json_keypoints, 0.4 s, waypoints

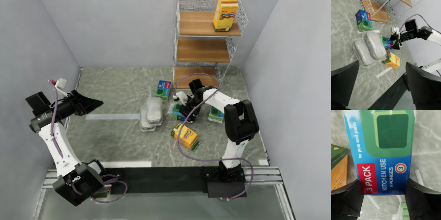R 330 -159 48, 12 36 -92, 92 -40 -4, 65. L 246 283 310, 71 -68 -17, -39 -59 71, 84. Camera -173 4 951, 51 -2 -86, -2 -100 1
{"right": {"points": [315.9, -202.3, 158.9, 291.2, -141.6, 49.8, 369.0, -175.5, 46.4]}, "left": {"points": [160.8, 364.5, 330.7, 226.3, 252.5, 346.7, 266.5, 313.5, 273.2]}}

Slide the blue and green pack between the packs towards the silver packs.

{"right": {"points": [321.2, -186.0, 151.6, 302.0, -116.3, 42.6, 390.5, -172.0, 41.5]}, "left": {"points": [160.8, 364.7, 330.8, 226.1, 252.4, 347.2, 266.7, 313.9, 273.0]}}
